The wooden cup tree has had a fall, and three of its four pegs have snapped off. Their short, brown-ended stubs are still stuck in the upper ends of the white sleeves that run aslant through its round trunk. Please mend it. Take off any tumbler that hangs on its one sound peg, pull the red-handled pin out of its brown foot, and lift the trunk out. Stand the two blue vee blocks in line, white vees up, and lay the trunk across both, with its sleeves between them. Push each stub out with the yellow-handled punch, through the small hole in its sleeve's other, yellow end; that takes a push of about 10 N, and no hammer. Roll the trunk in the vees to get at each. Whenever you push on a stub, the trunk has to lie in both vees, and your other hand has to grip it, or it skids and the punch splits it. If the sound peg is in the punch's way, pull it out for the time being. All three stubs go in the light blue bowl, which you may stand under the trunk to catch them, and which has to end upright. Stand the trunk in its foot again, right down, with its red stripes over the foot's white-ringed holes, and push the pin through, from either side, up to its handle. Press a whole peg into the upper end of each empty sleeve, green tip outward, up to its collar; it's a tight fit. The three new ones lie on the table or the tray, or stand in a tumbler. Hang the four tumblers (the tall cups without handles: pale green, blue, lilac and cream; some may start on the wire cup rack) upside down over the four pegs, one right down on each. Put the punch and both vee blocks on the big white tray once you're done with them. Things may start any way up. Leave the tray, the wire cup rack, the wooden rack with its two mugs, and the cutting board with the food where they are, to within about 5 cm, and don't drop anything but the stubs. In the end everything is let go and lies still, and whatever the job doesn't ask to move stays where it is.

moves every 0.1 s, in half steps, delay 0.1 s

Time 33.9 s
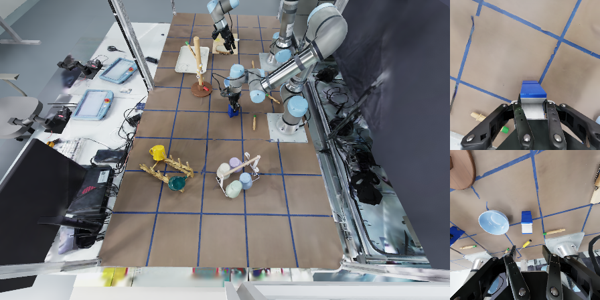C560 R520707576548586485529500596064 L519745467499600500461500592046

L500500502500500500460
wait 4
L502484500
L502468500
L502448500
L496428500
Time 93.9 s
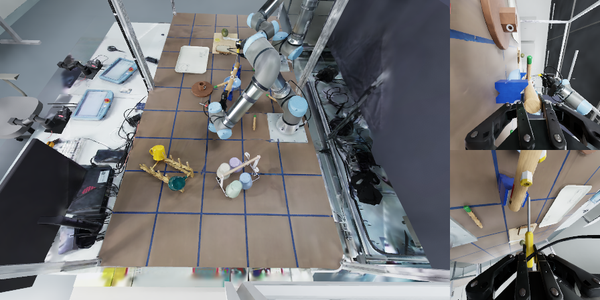C560 R529704586467560573407465486018 L507732496525500597501400499035

R506506494496500500490
R506506496 L500502500500500504490
R506506494 L500502500
R506504496
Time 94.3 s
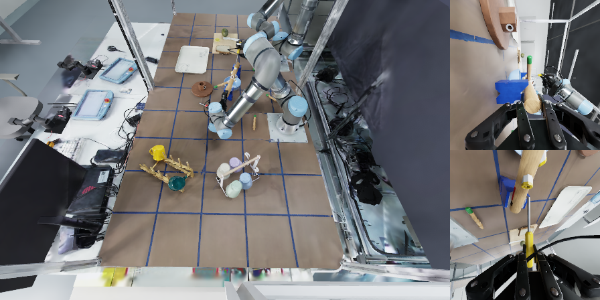C560 R530705586467561572407465487018 L507733496525500597503400499035

R504504494498498500490 L500502500
R504504494 L500502500502500502490
R504504494496498500490
R504504496
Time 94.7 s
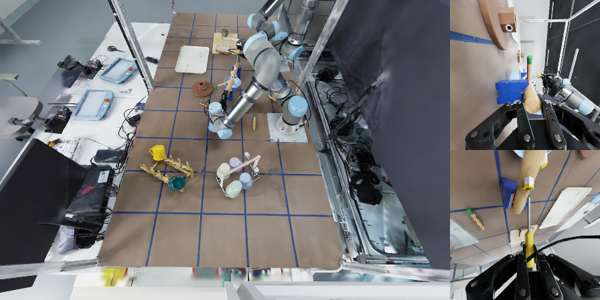C560 R531705585467561572407465487018 L507733496525500597504400499035

R504502498
hold
hold
hold
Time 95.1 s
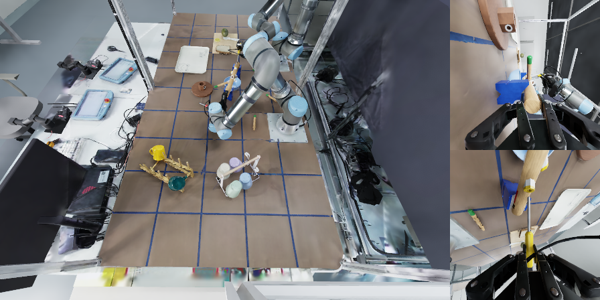C560 R531706585467562571407465487018 L507733497525499597504400498035

hold
hold
hold
L500502500
L500502500498500502490
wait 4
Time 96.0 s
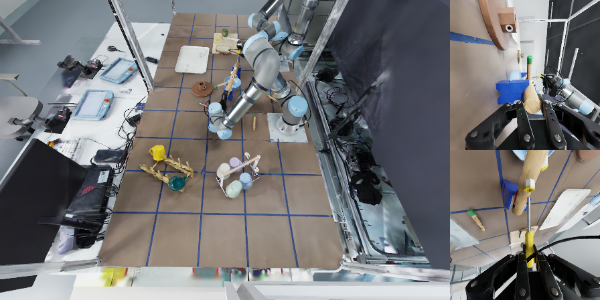C560 R531706585466563570407465486018 L507734496525500597504400499035

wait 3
R498502498
R498504496
R498504494
R496504494
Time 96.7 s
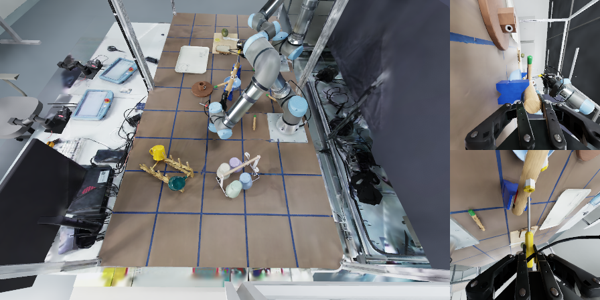C560 R531706585466562570407465486018 L507734496525500597505400499035

R496504494
R496504494
R496504494
R496504494
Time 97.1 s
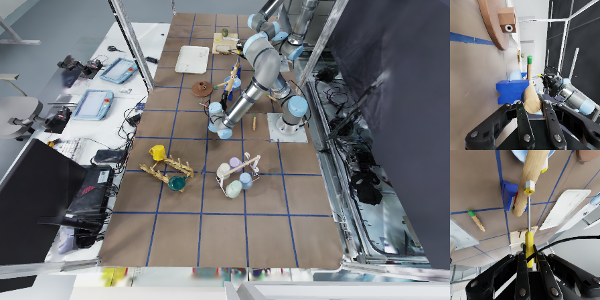C560 R531706584466562571407465486018 L507733496525500597505400499035

R498502496
R498502496
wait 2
R498502496
R498504494
R498506494
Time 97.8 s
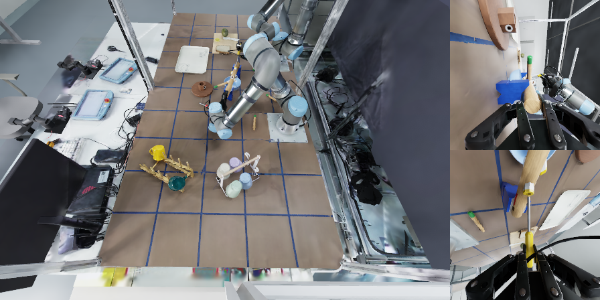C560 R530707584466562571407465486018 L507733496525500597505400499035

R498508492
R498508492
R500508492
R500510492
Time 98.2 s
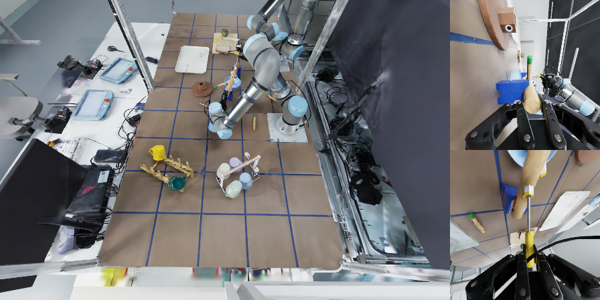C560 R530708583466562570407465486018 L507733496525500597505400499035

R500510492
R498510492
R498510492
R498512490
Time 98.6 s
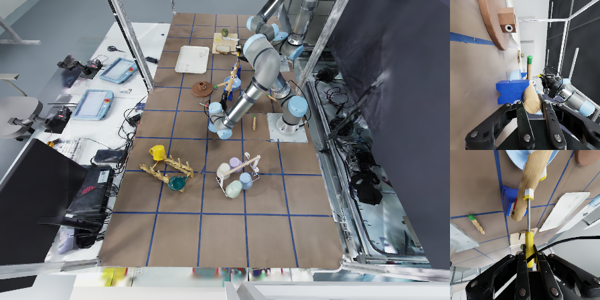C560 R530709582466562570407465486018 L507733496525500597505400499035

R498514486
R498518484
R495520480
R495522480
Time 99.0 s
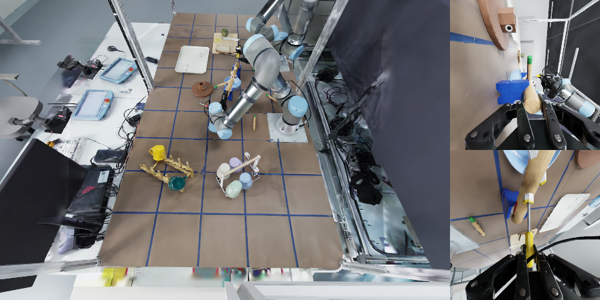C560 R529711580466562570407465486018 L507733496525500597505400499035

R495522478
R496518484
R496516484
R496516486
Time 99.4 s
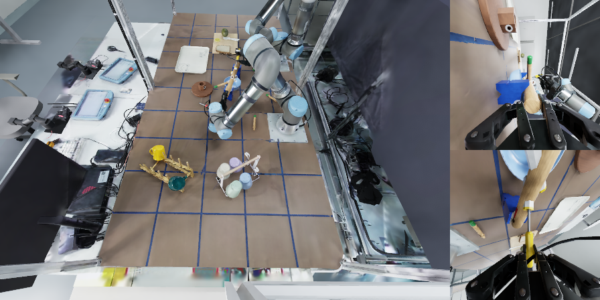C560 R529713578466562570407465486018 L507733496525500597505400499035

R498514486
R498514486
R498512486
R498512488
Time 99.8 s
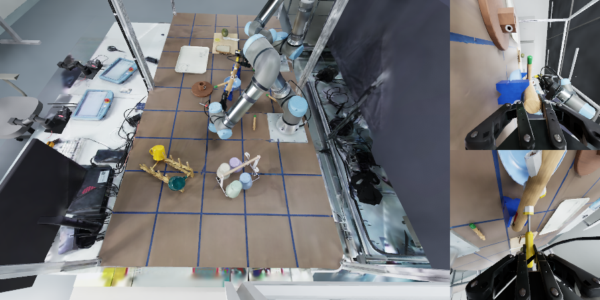C560 R528715576466562570407465486018 L507734496525500597505400499035

R498512488
R498510490
R498510490
R498510490
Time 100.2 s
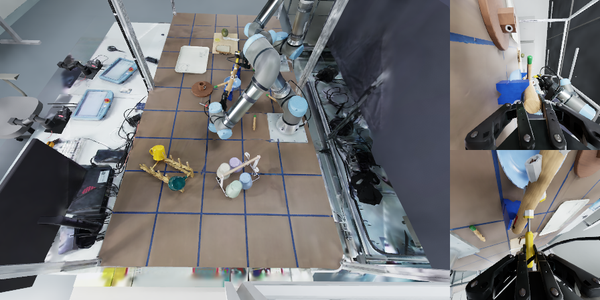C560 R528716575466562571407465486018 L507734496525500597505400499035

R498508492
R498508492
R498508492
R500506494
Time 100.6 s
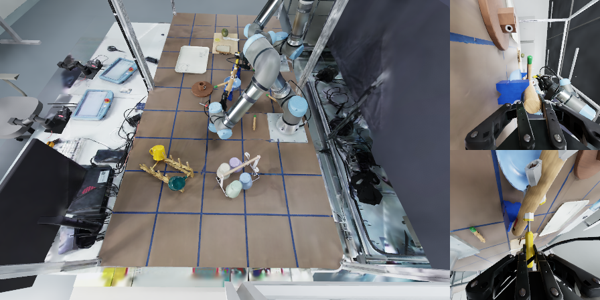C560 R528717574466562571407465486018 L507734496525500597505400499035

R500506494
R500504496
R500504494
R498506494
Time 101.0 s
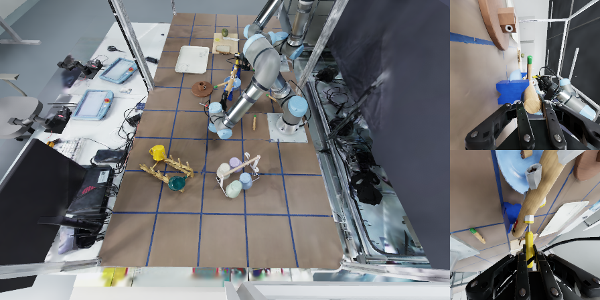C560 R528718573466562570407465486018 L507734496525500597505400499035

R498506494
R498506494
R498506494
R500506494
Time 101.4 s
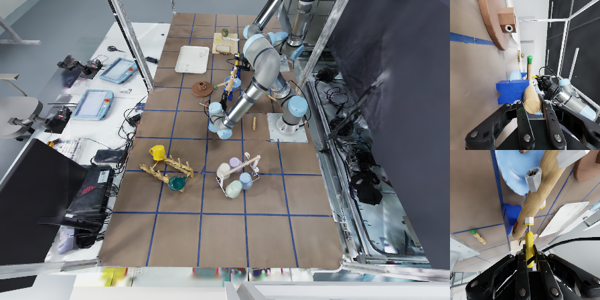C560 R527719572466562570407465486018 L507733496525500597505400499035

R500504496
hold
hold
hold
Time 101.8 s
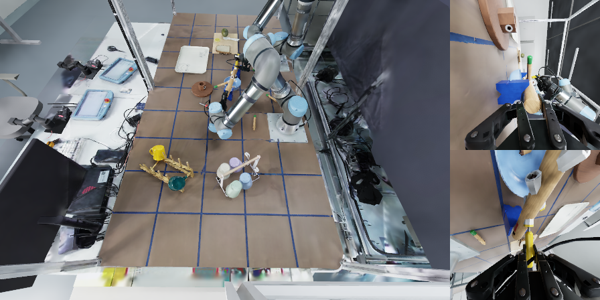C560 R527719572466562570407465486018 L507733496525500597505400499035

hold
R502492508
R505482518
R507474526
R509468532
R509466536
R509464538
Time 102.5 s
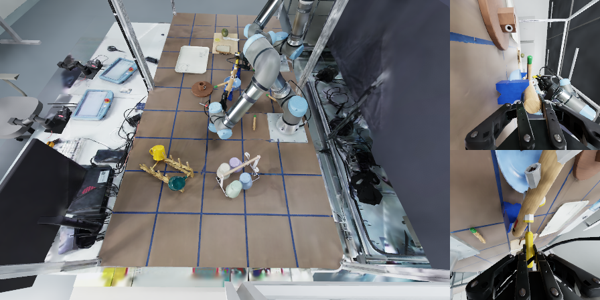C560 R528717574466563570407465487018 L507733496525500597505400499035

R509464538
R509464538
R509464538
R509464538
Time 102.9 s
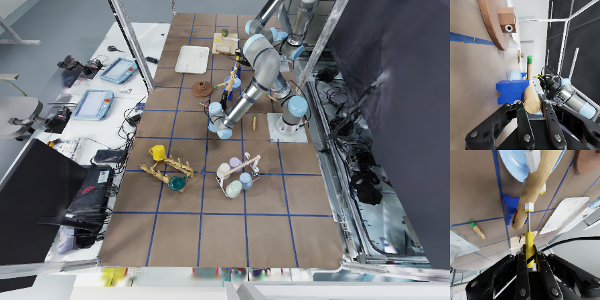C560 R529713578466563570407465487018 L507733496525500597505400499035

R509464538
R511464538
R509468534
R509468534
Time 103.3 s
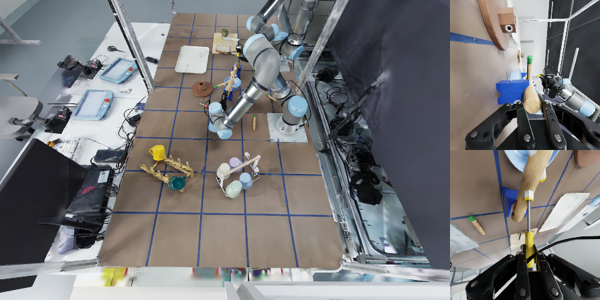C560 R530709582466563570407465487018 L507733496525500597505400499035

R509468534
R509470532
R507478520 L500500500502500506490
R502486510 L502498500502500514490
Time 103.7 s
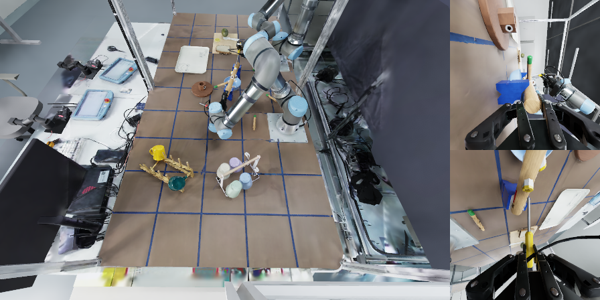C560 R531705585466563570407465487018 L507733496525500597505400499035

R500492500 L502496500507500528490
R498496494 L502494500509500538490
R498496490 L502494500511500550490
R498498488 L502494500514500556490
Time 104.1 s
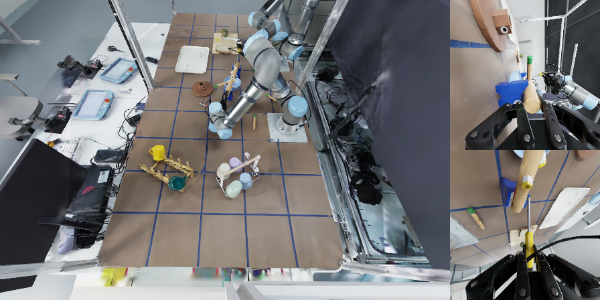C560 R531704586466563570407465487018 L507733497525500597514401497035

R498498488 L502494500514500560490
R498500488 L502496498516500562490
R496500488 L502496498516500562490
R496500488 L502496498516500562490
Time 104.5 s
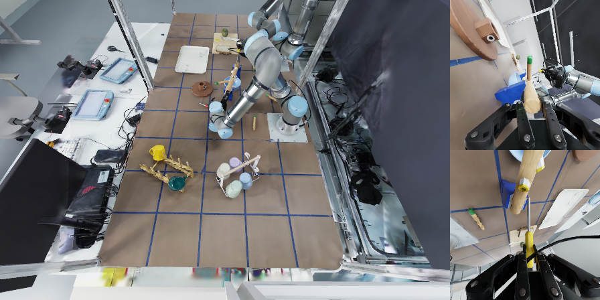C560 R530703584466563570407465487018 L508733497525501597538408491035

R496500486 L502496498516502562490
R496500486 L502496498516502562490
R498500486498500500490 L502498498516502564490
R498500486 L502498498516500564490
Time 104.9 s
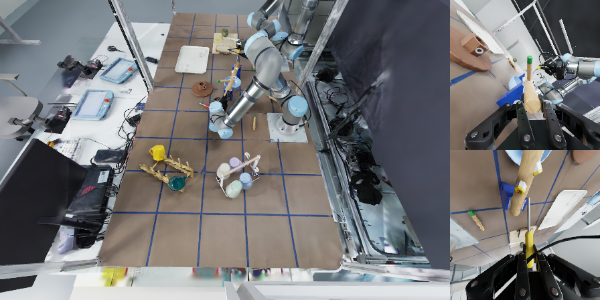C560 R530703582466563570407465487018 L508732497525501597560421485035

R498500488 L502498498516500564490
R498500488 L502498500516500564490
R498500488 L502498500516500564490
R496500488 L502498500516500562490
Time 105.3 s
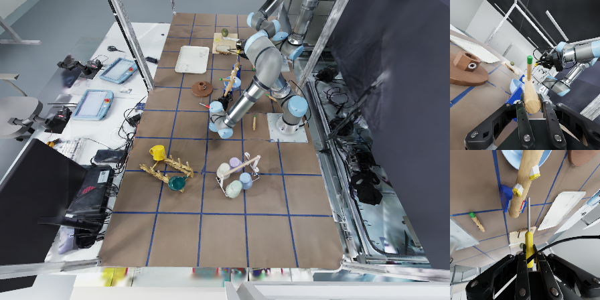C560 R529703581466563570407465487018 L508732496525501597578441480035

R498500490 L502498498511500548490
R498500490 L502500498511500546490
R498500490 L502500498511500544490
R498500492 L502500498511500540490
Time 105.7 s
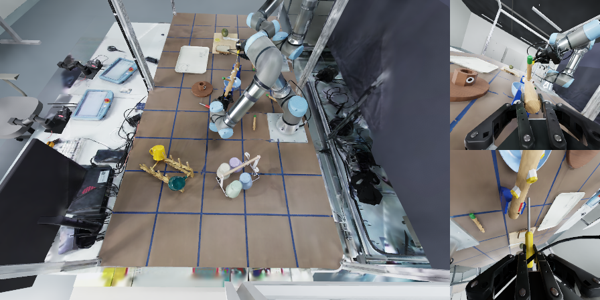C560 R529703579466563570407465487018 L508732496525501597589461478035

R498500492 L502500498509502540490
R498502494 L502500498509502538490
R500502494 L502500498509502536490
R500502494 L502500498507500532490
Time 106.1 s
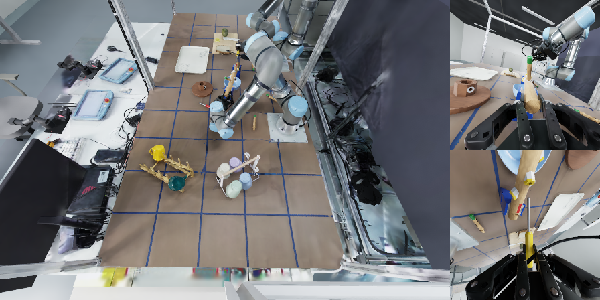C560 R529703578466563570407465487018 L509732496525501597594477476035

R500504494 L500500498507500530490
R500504494 L500500500507500528490
R500506496 L500500500507500528490
R500506496 L500500500507500526490
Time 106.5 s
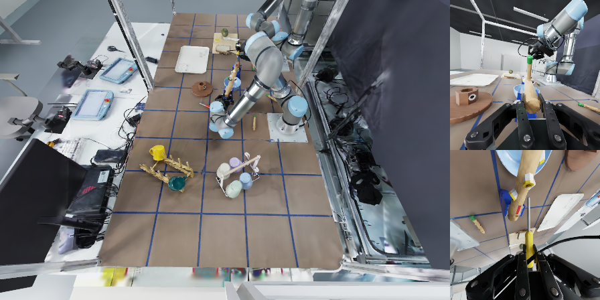C560 R529704577466563570407465487018 L509732496525501597596490475035

R500506496 L500500500505500522490
R498506496 L502500500505500520490
R498506494 L502500498505500518490
R498504494 L502500498504500516490
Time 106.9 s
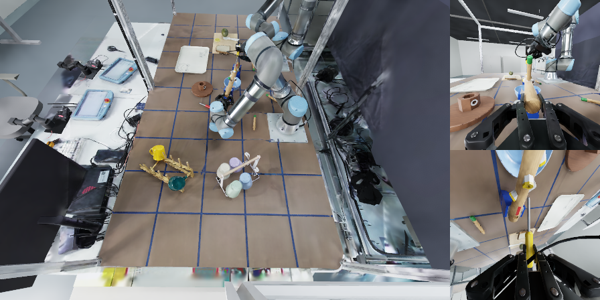C560 R528704577466563570407465487018 L509732496525501597597499475035

R498504496 L500500498502500512490
L500500498502500508490
hold
hold
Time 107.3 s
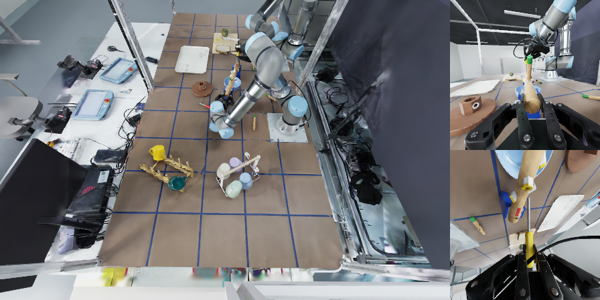C560 R528705576466563570407465487018 L509732496525501597597505475035

hold
hold
R500500500 L500500500500500498490
R500502498 L498500500
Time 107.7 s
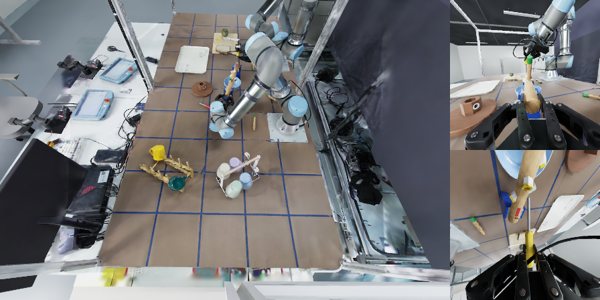C560 R528705576466563570407465487018 L509732496525501597597506475035

R500504496498500500490 L498502502498502496490
R500506496 L498502502498502494490
R500506494 L496502502498502494490
R502506494 L498502502
R502506496 L496504504498500494490
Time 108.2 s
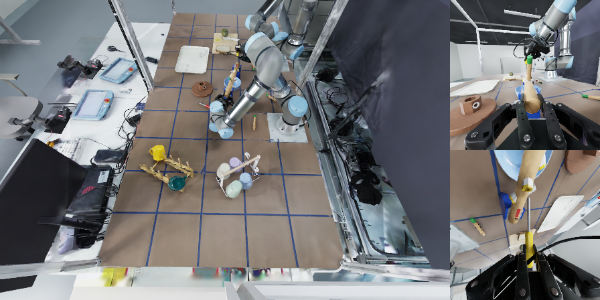C560 R528706576466564569407465487018 L508732496525501597597504475035

R502504498 L496504504498500492490
L496504504498500492490
L496504504
L496502502
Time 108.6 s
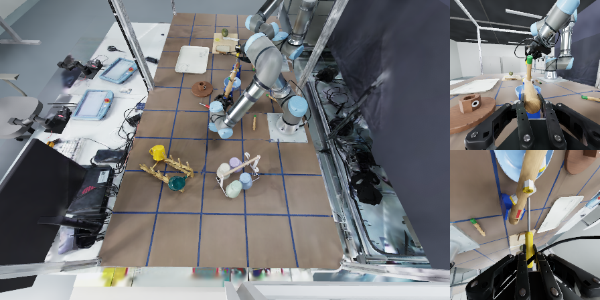C560 R528706575466564569407465487018 L508732496525501597597501475035

L498502502
hold
hold
hold
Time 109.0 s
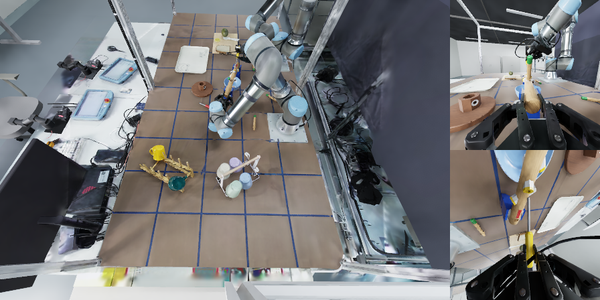C560 R528706575466564569407465487018 L508733496526501597597500474035

L498502500
L498502500
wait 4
R498500498
R498502496
R498502496
R496504494
R496504494
R496502494
R498502496
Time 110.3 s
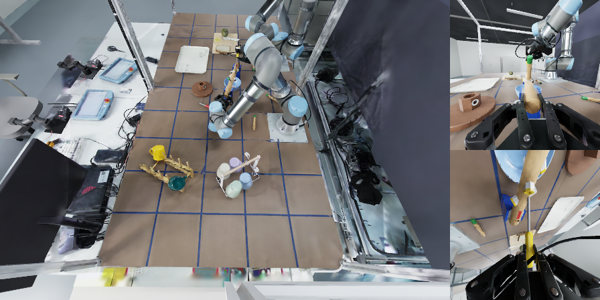C560 R528707575466564569407465487018 L508733497525501597597500475035

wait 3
R498500496
R498502494
R498504494
R498506492
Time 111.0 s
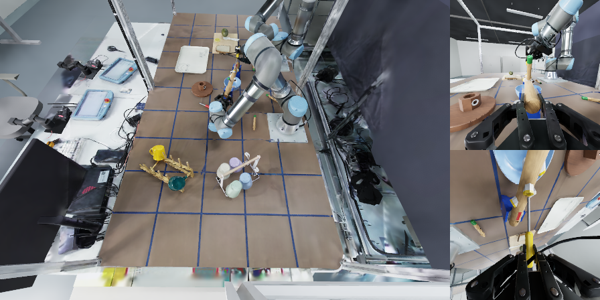C560 R528707574466564569407465487018 L508733497525501597597500475035

R498508492
R498508492
R498510492
R498510492
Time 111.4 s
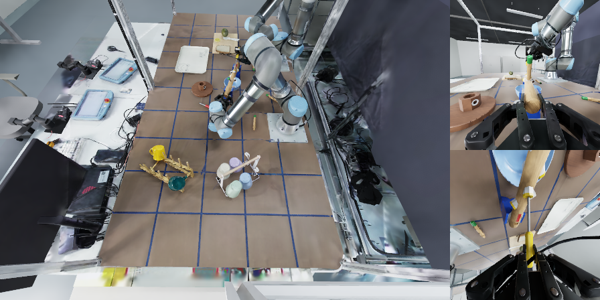C560 R527708573466564569407465487018 L508733497525501597597500475035

R498510492
R500510492
R498512490
R498514486
